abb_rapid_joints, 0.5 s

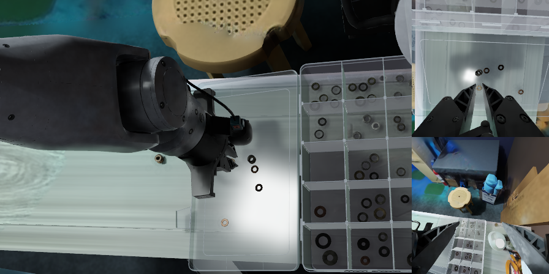R joints -36 -28 47 -122 145 48 -80, 454 -191 297, 54 11 -83, 15 -99 -4, 82. L joints 161 87 -110 -95 -96 13 -14, 364 58 22, 0 -16 -99, -100 -9 1, 12. Camera 152 -187 866, 27 31 -91, 9 -95 -29
T_ROB_R: MoveAbsJ [-35.8,-27.6,46.9,-121.6,145.2,48.4,-80.1], vmax, fine, tool0;
T_ROB_R: g_MoveTo 81.9;
T_ROB_L: MoveAbsJ [160.6,87.0,-110.4,-94.7,-95.8,13.1,-13.7], vmax, fine, tool0;
T_ROB_L: g_MoveTo 11.7;

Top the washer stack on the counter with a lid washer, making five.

T_ROB_L: MoveAbsJ [158.9,86.8,-110.2,-95.7,-95.9,13.2,-14.5], vmax, fine, tool0;
T_ROB_L: g_MoveTo 3.4;
